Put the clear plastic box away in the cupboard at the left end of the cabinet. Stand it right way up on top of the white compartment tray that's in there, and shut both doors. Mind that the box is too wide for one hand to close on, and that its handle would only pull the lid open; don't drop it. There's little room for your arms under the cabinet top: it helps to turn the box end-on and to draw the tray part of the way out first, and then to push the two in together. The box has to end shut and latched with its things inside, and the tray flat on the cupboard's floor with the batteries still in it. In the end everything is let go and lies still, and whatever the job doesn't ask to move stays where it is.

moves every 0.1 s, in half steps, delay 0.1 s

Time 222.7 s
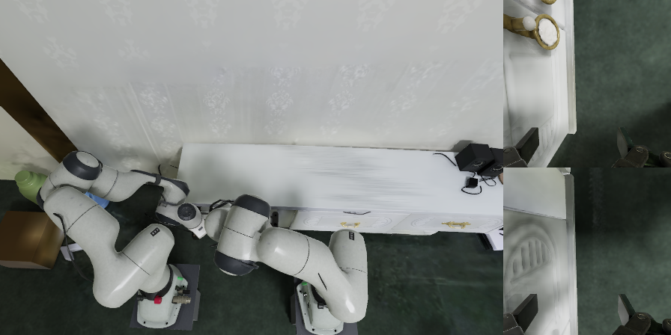C559 R515856364500598518496518402088e500694306 L443854367500598518497518402088e365702347

R510472446493500498500 L503488448495500497500
R512464418489500499500 L498480422491500496500
R508458405487500499500 L490476414489500499500
R505456401485500500500 L482472416489498499500
R503462427489500499500 L483476442492498500500
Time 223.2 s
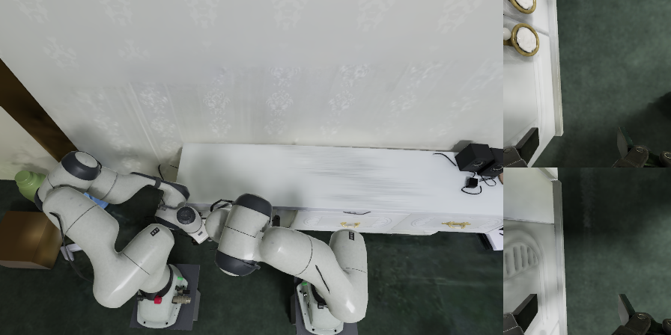C559 R517854356500599514496514401088e501690305 L445852358501599513495513401088e365701346

R504470451493500498500 L486484464e515462500
R505478472 L490490484
R506484482 L494494491
R506488484 L496496493
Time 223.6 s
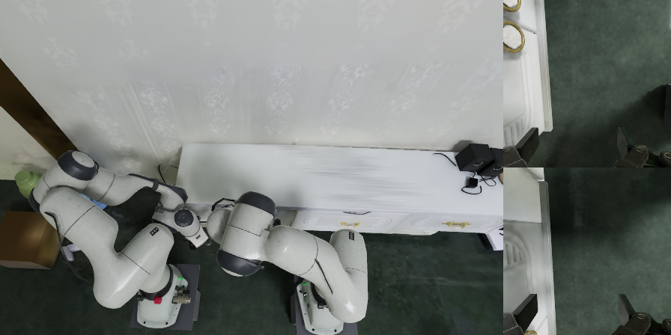C559 R517851351499599511496511401088e503686304 L443850353500599511495511401088e364698344

R505490486 L498498492
R501492489 L498498494
R500494494
R499496496
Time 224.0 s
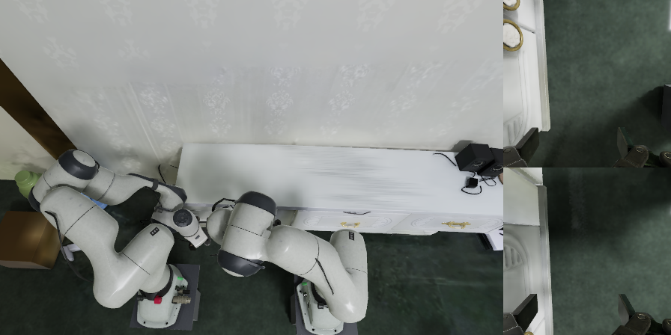C559 R517850349500599510497510401088e503684304 L443850352501600510496510401088e365696345

hold
hold
hold
hold
